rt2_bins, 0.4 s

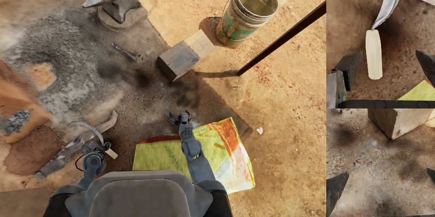R 415 -219 244, 81 10 -58, 12 -99 0, 101. L 193 243 158, 26 3 -97, 71 -68 17, 71. Camera 152 -6 1320, 25 -11 -96, -2 -99 10

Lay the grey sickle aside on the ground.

0 128 128 128 128 128 128 0 118 129 124 124 137 138 80
